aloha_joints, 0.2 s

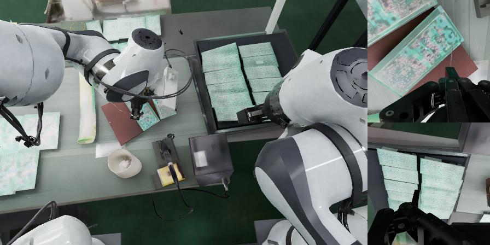R joints 10 -68 18 -169 9 122 6, 289 -198 313, 37 -3 -93, -13 99 -8, 88. L joints 29 11 -54 -138 31 134 -134, 433 143 103, 0 24 -97, -99 12 3, 0. Camera 16 18 850, 44 -4 -90, -9 -100 0
[0.507, 0.193, -0.936, -2.410, 0.545, 2.346, -2.330, 0.00, 0.167, -1.196, 0.317, -2.949, 0.156, 2.127, 0.097, 1.00]

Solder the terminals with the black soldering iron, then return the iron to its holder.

[0.484, 0.235, -0.923, -2.353, 0.520, 2.280, -2.370, 0.00, 0.212, -1.157, 0.378, -2.944, 0.185, 2.136, 0.155, 1.00]
